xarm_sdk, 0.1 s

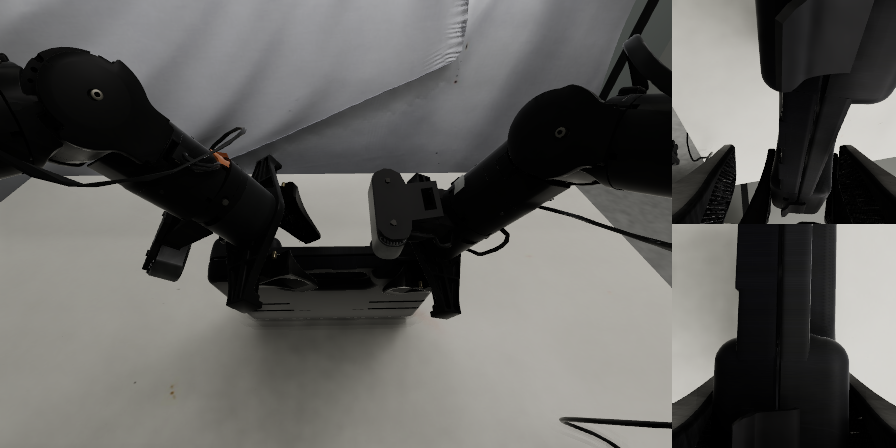R 276 -74 183, 23 46 -86, 97 0 25, 53. L 251 27 228, 15 -53 -83, 98 -2 18, 55. Camera 14 -10 489, 74 1 -67, -1 -100 -2
right.set_servo_cartesian([275.5, -74.4, 183.4, 163.5, -26.3, 97.5])
right.set_gripper_position(447)
left.set_servo_cartesian([251.2, 27.1, 228.2, 167.8, 31.4, 82.6])
left.set_gripper_position(466)

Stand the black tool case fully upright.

right.set_servo_cartesian([299.8, -72.0, 202.6, 171.2, -28.2, 95.8])
right.set_gripper_position(105)
left.set_servo_cartesian([267.6, 39.3, 203.1, 174.0, 25.9, 87.3])
left.set_gripper_position(469)
